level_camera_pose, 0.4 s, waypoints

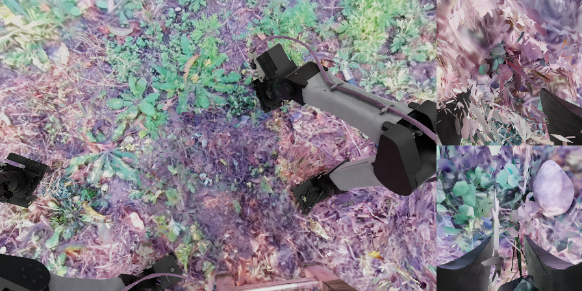R 151 729 261, -16 95 27, 89 2 46, 35. L -560 735 10, -37 92 10, 35 4 94, 79. Camera 940, -1 99 17, 100 1 0
R538682315484595527589502546035 L360684253463592510535504594079

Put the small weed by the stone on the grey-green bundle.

R535666315485595529589500546000 L368663257459588524544496590080
